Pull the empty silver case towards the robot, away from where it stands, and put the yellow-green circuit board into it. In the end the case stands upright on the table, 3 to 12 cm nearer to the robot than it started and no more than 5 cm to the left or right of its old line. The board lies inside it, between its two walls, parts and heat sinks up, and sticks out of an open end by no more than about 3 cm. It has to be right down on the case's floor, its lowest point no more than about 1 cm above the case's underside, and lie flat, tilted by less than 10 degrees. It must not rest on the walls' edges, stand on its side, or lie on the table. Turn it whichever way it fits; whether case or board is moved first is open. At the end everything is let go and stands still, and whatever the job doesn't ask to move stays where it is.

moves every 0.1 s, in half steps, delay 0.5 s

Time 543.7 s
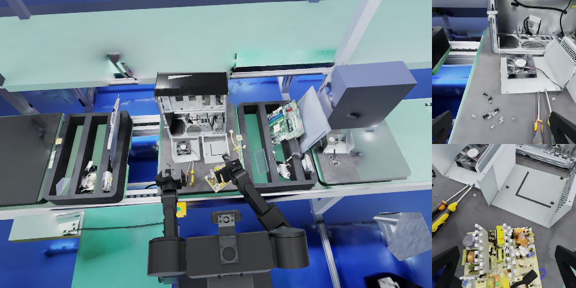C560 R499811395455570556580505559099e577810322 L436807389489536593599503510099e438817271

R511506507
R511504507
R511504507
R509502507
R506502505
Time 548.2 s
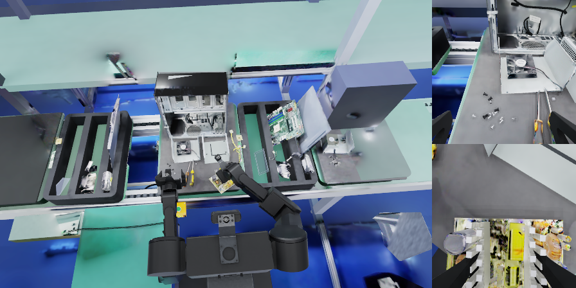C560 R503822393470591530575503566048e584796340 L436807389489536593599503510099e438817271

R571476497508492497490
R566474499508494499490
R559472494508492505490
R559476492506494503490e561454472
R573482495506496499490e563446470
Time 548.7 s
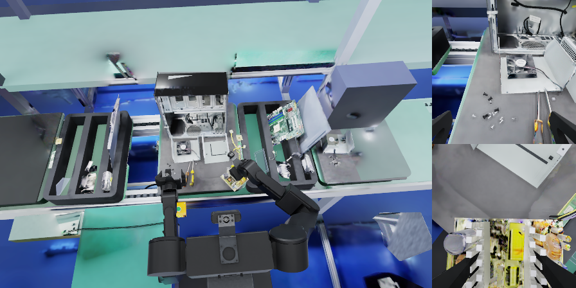C560 R519815392466589530570503571048e601787339 L436807389489536593599503510099e438817271

R571482493506492499490
R559480494506494501490
R557482496506496501490
R549482495504494500490
R548484501
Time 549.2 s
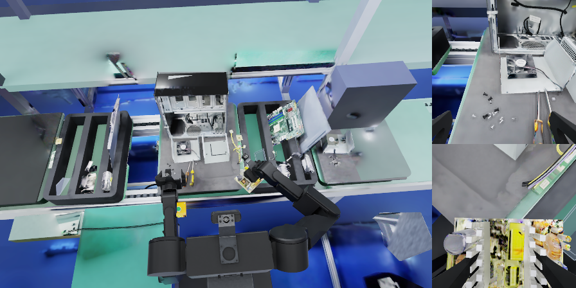C560 R536814391465589529567503574048e618777333 L436807389489536593599503510099e438817271

R542484506506498501490
R532486501
R522488502
R516486504
R514484505
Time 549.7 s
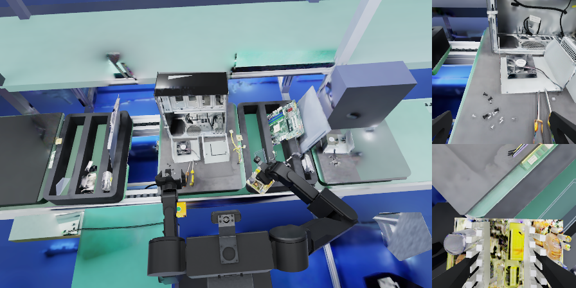C560 R550814388463589527562502578048e629767326 L436807389489536593599503510099e438817271

R518486504504498500490
R522486504
R520486504
R520486504
R512486505
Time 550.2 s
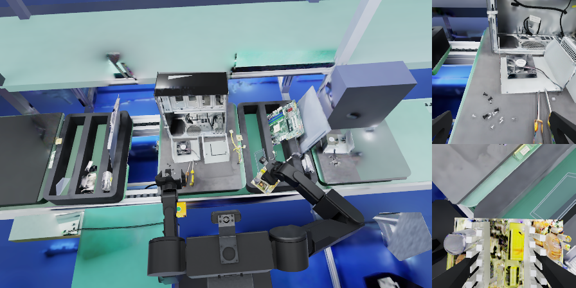C560 R556814387463589527561502579048e632763323 L436807389489536593599503510099e438817271

R508486505
R502484504
R502484504
R502484504
R502484504
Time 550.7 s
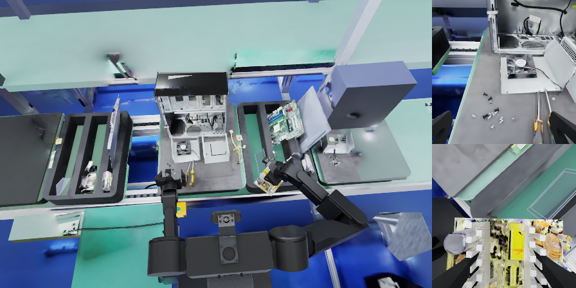C560 R559814387463589527560502580048e634761321 L436807389489536593599503510099e438817271

R500488502
R496492500
R496494500
R498496500
hold
hold
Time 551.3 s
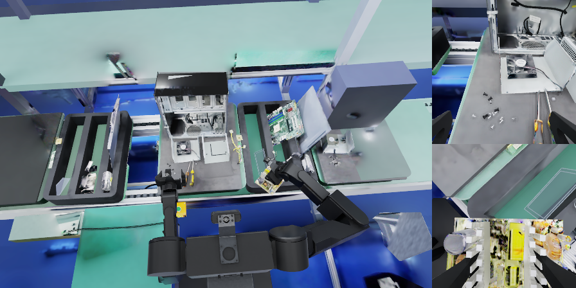C560 R560813388463589528561501579048e634761320 L436807389489536593599503510099e438817271

hold
L508502505e501500506
L526506521496500496500e505502527
L558514540489500491500e511502555
L590514563485502486500e517502588
L625518575481504484500e527498607
L643516575479504488500e532490622
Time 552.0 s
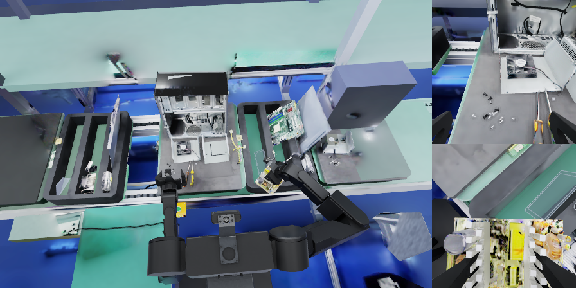C560 R560812388462588528561501580048e634761320 L436807389489536593599503511099e438817273

L662506570479508492500e535478632
L669494559480508496500e541466637
L666484547482508502500e543454635
L660480532485508507500e545444629
L641474522489504511500e544438619
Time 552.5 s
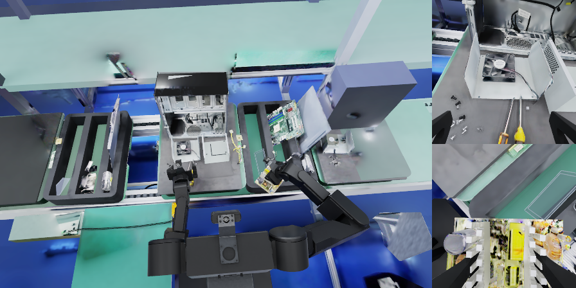C560 R560812388462588528561501580048e634760320 L453807400491546588599493514099e441817289

L619476512493502513500e544434605
L598478508499500514500e539436588
L574482503501500514500e533444568
L552490501501500512500e527456549
L530496503501498508500e519472528
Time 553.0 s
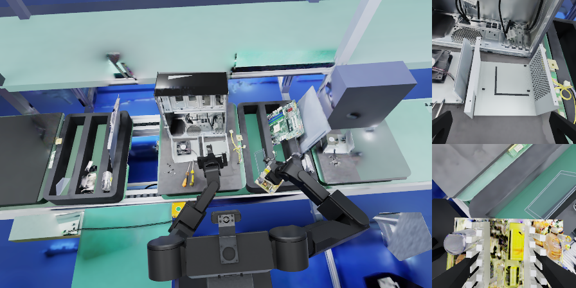C560 R560812388462588528561501580048e635760320 L491802410495559581599491513099e449807321

L512502505e511488513
L504506504
L502504504
L502504504
L502504504
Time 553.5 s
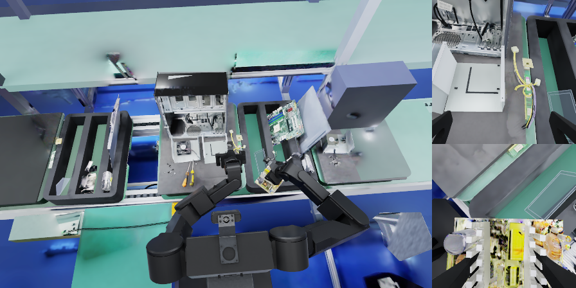C560 R560812388462588528561501580048e635760320 L510795411491559580599498513099e457794339

L504502502
hold
hold
hold
hold
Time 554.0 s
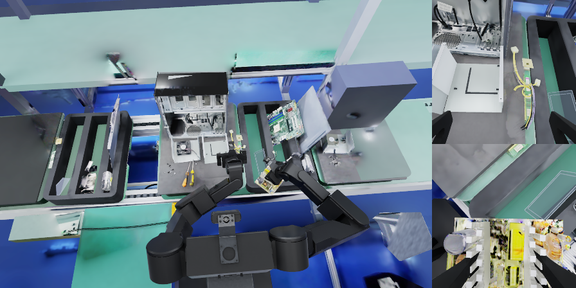C560 R560812388462588528561501580048e635760320 L511796411489559580599499514099e457793340

L499512508496500500500
L496526516494500499500
L493550525486500499486
L487564533482498496486
L485546525486496499493e495490510
L485548525486496499490e497488512
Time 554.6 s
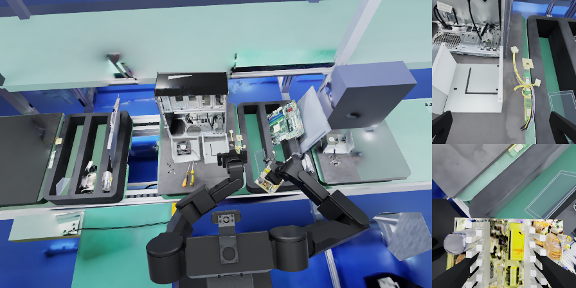C560 R560812388462588528561501580048e635760320 L511796411489559580599500514099e458793341

L488550537488502501490
L480558536488498501481
L483550532492496499488
L492534521494496497488
L494524516496496498494
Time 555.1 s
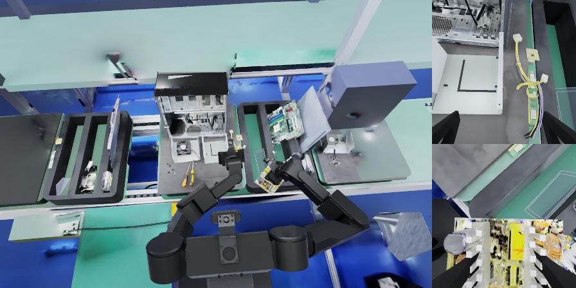C560 R560812388462588528561501580048e635760320 L511806417491567574599499513082e459792341

L497512508498498498460e495490510
L496506502498498498460e491490509
L493498505502502502460
L490504503500500500480
L488506501498500500493
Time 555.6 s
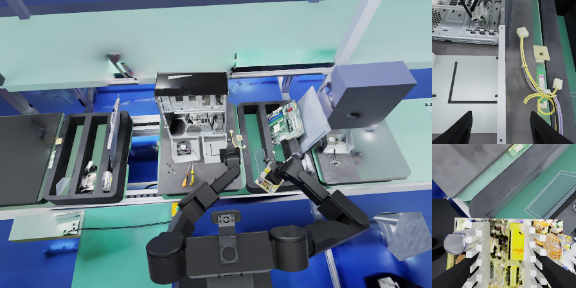C560 R560812388462588528561501580048e635760320 L509816425490570570599501513057e460791342

L488506501498498500493
L488504501500498500493
L491504491
L492504479
L498502462
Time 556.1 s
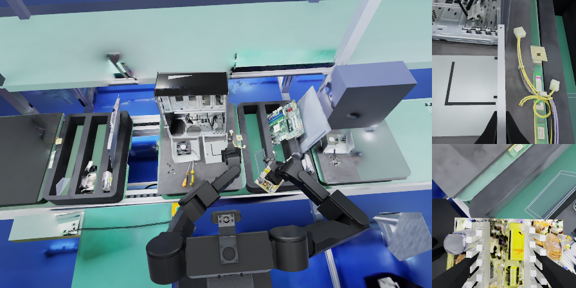C560 R560812388462588528561501580048e635760320 L510817425491571570599499513008e461789344

L507500448502504500493
L516500457500506498493e485508492
L516500463e488502497
L515500467
L515500467
L513500469500504500493
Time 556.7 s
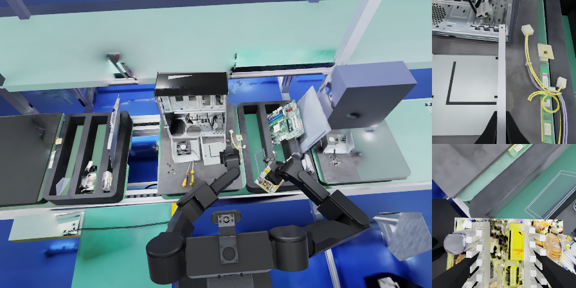C560 R560812388462588528561501580048e635760320 L508817422489571570599500515008e459790343

L513500473
L510500477
L510500477
L511502475
L510500479e492500501
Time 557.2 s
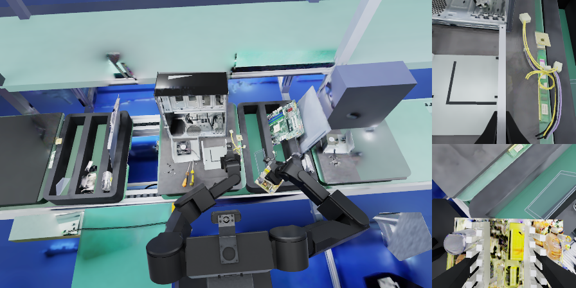C560 R560812388462588528561501580048e635760320 L509817415490571570599500514008e456791342

L510500485502504498538e492498501
L509502491500506498538
L507498493500504498529
L507498493500502498509
L507498493
